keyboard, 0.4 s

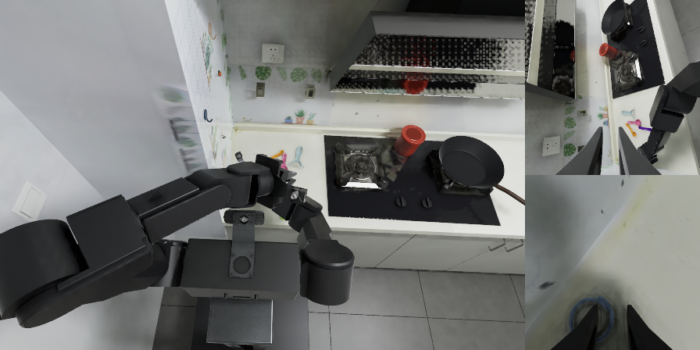R -88 1251 761, -33 70 63, 88 -2 48, 24. L 73 610 356, 69 56 45, -13 72 -69, 13. Camera 1271, 1 86 51, 100 -1 0

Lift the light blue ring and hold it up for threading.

R> d1 f8
